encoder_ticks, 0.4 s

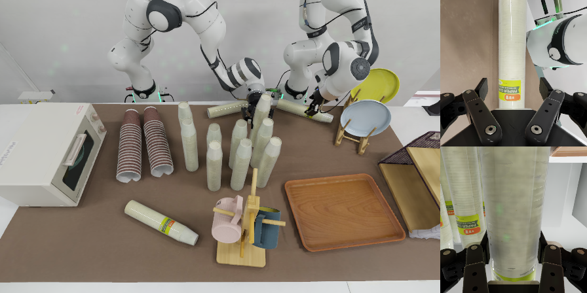R joints 62 31 15 -111 -104 90 -39, 397 138 144, 100 -6 -1, 6 100 0, 49. L joints 5 -32 -10 -160 -8 102 118, 213 412 85, -45 -5 -89, -83 39 40, 76. Camera 976 -44 797, -59 3 -81, 2 100 2
2749,2404,2218,784,865,3077,1601,49,2101,1680,1932,224,1963,3204,3393,76

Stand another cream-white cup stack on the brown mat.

2752,2430,2214,786,856,3066,1624,9,2104,1709,1937,159,1965,3294,3406,76
